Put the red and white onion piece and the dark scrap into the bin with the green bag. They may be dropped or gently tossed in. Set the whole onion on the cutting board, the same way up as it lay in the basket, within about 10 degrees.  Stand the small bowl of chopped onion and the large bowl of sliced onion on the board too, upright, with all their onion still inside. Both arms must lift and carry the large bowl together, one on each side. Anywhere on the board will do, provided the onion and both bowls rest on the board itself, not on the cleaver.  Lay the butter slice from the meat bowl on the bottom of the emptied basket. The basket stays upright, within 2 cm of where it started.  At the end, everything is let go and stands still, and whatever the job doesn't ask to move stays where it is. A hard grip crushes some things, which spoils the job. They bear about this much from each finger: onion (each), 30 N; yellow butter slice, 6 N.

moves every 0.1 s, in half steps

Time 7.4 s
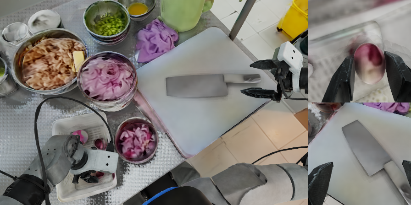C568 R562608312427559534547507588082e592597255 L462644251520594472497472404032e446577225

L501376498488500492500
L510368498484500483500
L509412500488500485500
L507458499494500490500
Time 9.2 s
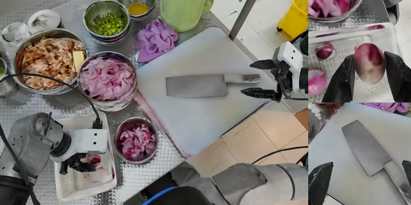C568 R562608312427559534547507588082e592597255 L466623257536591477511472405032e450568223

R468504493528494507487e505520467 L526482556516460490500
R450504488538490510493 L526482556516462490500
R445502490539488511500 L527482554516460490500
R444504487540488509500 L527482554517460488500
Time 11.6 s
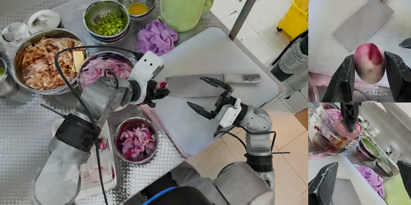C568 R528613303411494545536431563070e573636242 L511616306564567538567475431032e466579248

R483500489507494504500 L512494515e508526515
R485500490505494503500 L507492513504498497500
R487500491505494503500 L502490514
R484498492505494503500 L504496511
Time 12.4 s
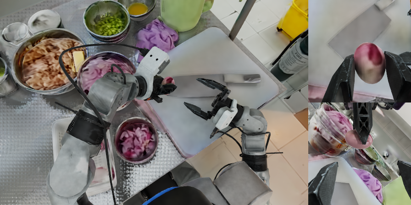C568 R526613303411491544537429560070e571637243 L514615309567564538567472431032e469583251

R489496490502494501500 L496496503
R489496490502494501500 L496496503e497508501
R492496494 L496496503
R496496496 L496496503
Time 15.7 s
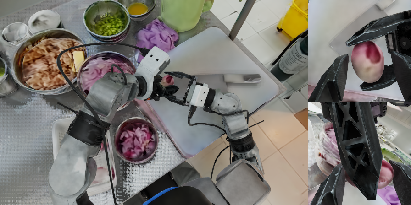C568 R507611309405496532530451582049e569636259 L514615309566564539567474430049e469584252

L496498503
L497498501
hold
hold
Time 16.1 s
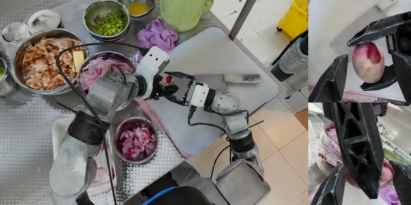C568 R507611309405496532530451582049e569636259 L514615310566564539567474430050e468583251

L477482488
L457466474
L445454463498500504500
L469468469
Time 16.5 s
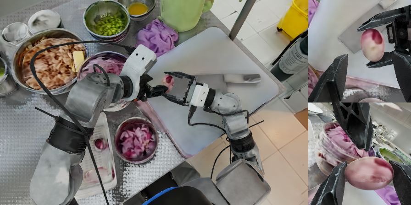C568 R507611309405496532530451582049e569636259 L507610307564565541569475432050e464581248

R520500510499510497500 L464486464495502511500
R540500518496520494500 L452502458493500519500
R553498524495528493500 L436506450492498525500
R555496528495530493500 L438518449490498529500e470492471
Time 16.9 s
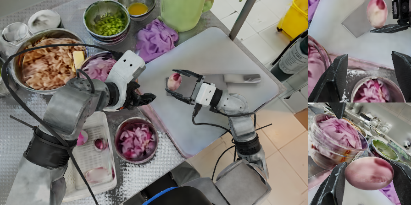C568 R513611312409500542537452580049e572635257 L497608299557572539571480433050e459577242

R561496531495530493500 L434524449490496533500e472496470
R557498529496528494500 L442522455494498530500
R563498531495532493500 L439522456495504533494
R568498534494536490500 L437522455495510536494
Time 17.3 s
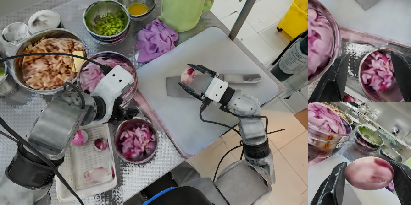C568 R523611317418506557548452574049e575633255 L487611290543583535573490433047e454575237

R555498528496530491500 L448522465496508530491
R562498529496532491500 L460520473500516527494
R571500533494536490500 L471516478504528524500
R558500527495528493500 L475510487504522520500
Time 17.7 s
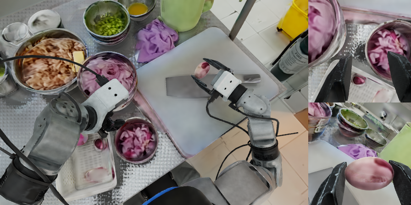C568 R533611322430512570558451566049e578631254 L480614285534589531566501425040e452574232

R560500528495530493500 L482510491505526516500
R571502531493536492500 L487508494505532516500
R561502526493530492500 L488504496504526513500
R565502526491532496500 L488506496506528514500
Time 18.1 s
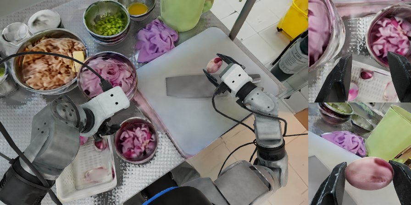C568 R542611326442518580566452558049e580629254 L478615283532591527553507415040e450573230

R574502531490536497500 L487506494506532514500
R562502524493530496500 L490504497505526512500
R566504524489532499500e514482503 L488508496504528513500
R575504524487538500500 L487508494505534516500
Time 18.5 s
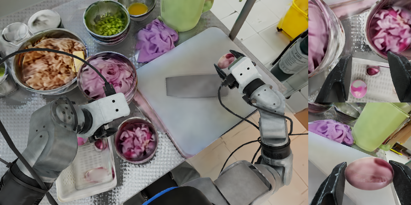C568 R551611331457523587574454549049e581626256 L476615282531592525537512408040e449574229

R587506528482544504500 L487510491508542520500
R591508528480546508500 L485512490506542519500
R590506525481544511500 L485512490506542519500
R589506523481544511500 L485510490506542519500
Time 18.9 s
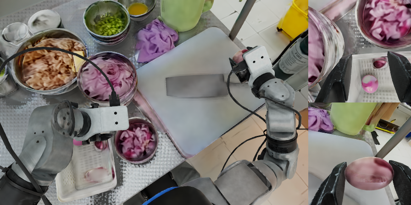C568 R564612336476531592586462535049e583623260 L474617280527594521511519402040e448575227

R589508520480544512500 L485510490506544519500
R587508519480544512500 L485510490506544519500
R588508517480544512500 L485510490506542519500
R588508517479544512500 L485510490506542519500
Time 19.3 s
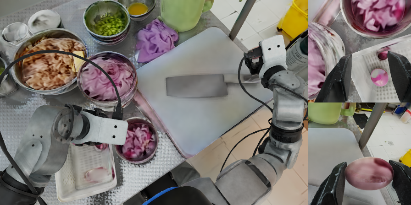C568 R576613340495541591594472518049e582619266 L472618278523596518484522404040e447576226

R588508517479544512500 L485510490506542519500
R590510516479544512500 L485510490506542519500
R589512515479544512500 L485508490507542517500
R587512515479544512500 L485508490507542517500
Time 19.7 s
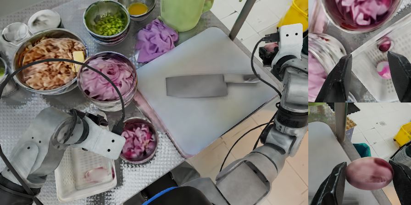C568 R588614343509550586598480501049e582614271 L470619276518597517461523411040e446577225

R585510514479544512500 L487508491507542517500
R586512512477544511500 L487508491507542517500e500496496
R587512510477544511500 L487508491507544517500e502494496
R587514510478542509500 L485510490506542519500
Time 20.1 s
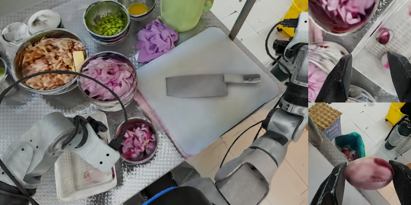C568 R600614347523561576597488480049e579604278 L468620275512598518437521425040e445577223

R562512502482528504500 L489510495503528513500
R538512495487516498500e499466502 L489508495504528511500
R520510492494506495500 L488508492504532513500
R505496498 L488510489505540516500e502496496
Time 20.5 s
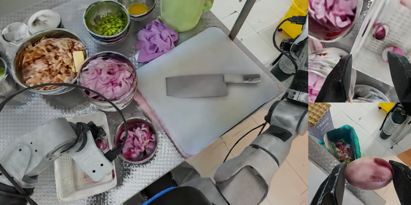C568 R608617348530568567594489469049e578597281 L465621273507598518420517442040e445577223

R504492500 L488508492507542517500e502494496
R503492499 L485510490504542518500
R503496499 L486512488504540518500
R504498497 L482518491503530513500
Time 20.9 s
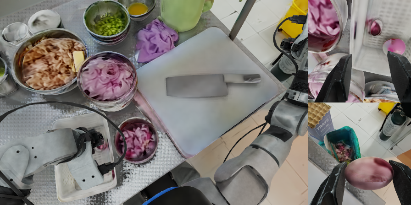C568 R608616348530567568594488469049e578597280 L463622271502598521407510464040e445577222

R504498497 L482524495503520508500
R503498499 L485526499501512503500
L487520500503508504500
L488516501501506503500
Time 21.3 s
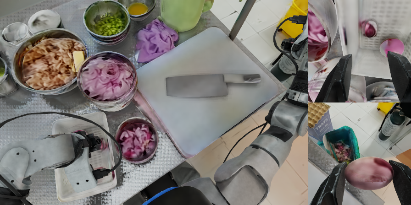C568 R608616348531567568594488469049e578597280 L461625271501598522404507471040e444579222

L491514500501506503500
L493514501
L495514502500504500500
L493514501500504500500
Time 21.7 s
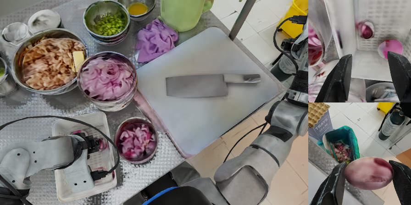C568 R608616348531567567594488469049e578597280 L460627271500598522404506474040e443580222

L494512499
L496508500
L499504502
L502504501
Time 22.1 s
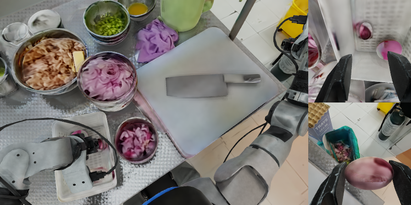C568 R608616348531567568594488469049e578597280 L459628270500598522403506475040e443581221

L502504501
L502504501
hold
hold
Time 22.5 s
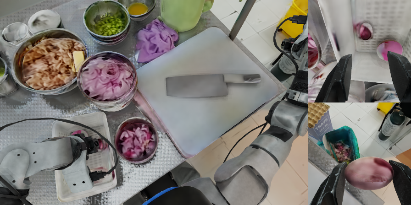C568 R608616348531567568594488469049e578597280 L459629270501598522403506475040e443582222

hold
R500496513508502497500 L499530506500502500500
R500492527518504496500 L499560511
R498492535524504496500 L499574515502504501500
R501492538527506496500 L499574520504504504500
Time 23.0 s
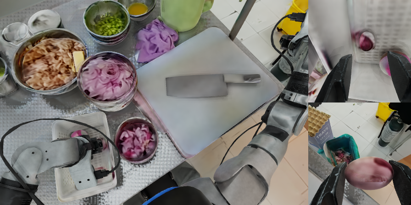C568 R608615352533560573593489466049e577600281 L459639272502598520403507476040e442587223

R501486543532506494500 L498574521504504504500
R501488534525504495500 L496552516
R502488537527504496500 L495532513
R500484545532506494500 L496522512
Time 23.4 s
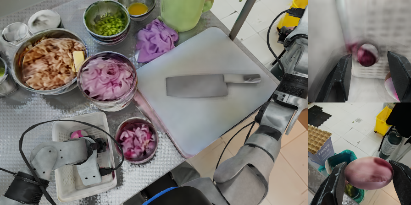C568 R608613359537545581592493462049e575604283 L459648274501598522403506478040e441592226

R499490551537506494500 L499516506
R501486552538506492500 L499510502
R501484552538508492514 L500510496
R498488553536508491513 L501510494
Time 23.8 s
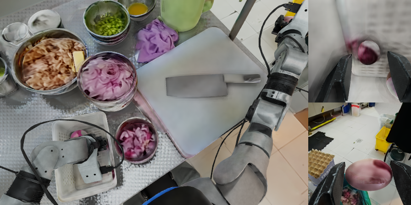C568 R608609368542525587590501457057e571607286 L459649275501597524403506478040e442593226

R498496535521504493509 L501510494496500498494
R499504515508500493500 L501510494496500498494
R498504504 L501510494496502498488
R496496503 L504510493496502498488
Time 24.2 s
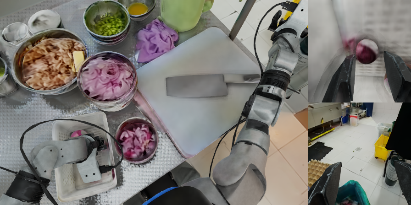C568 R608609370545518588589502455061e569605288 L458649275500597524403505477029e442593226

R495500502 L506510492496502498488
R495500502 L508510493496502498488
R495500502 L508510493496502498488
R495502502 L507510490496502498494
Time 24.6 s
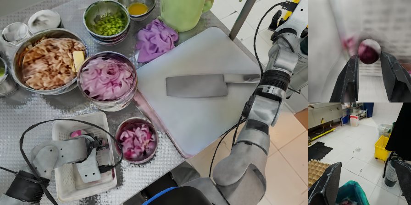C568 R608609370544517588589501455061e569606287 L457649276499597524403505477022e442593226

R496502503 L509510491496502498494
R497504501 L512480490495502497494
R499504502 L515450488495504497504
L514450489497504496500e502482496
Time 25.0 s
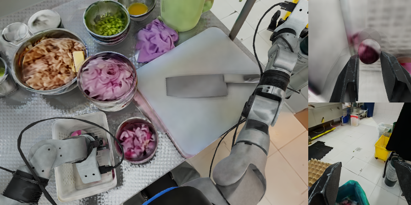C568 R608610370544518588590500456061e568606288 L459644275500597523402505478022e442590226

L510448489e501482494
R501496498 L511444492
R500496500 L510438494
L507462495
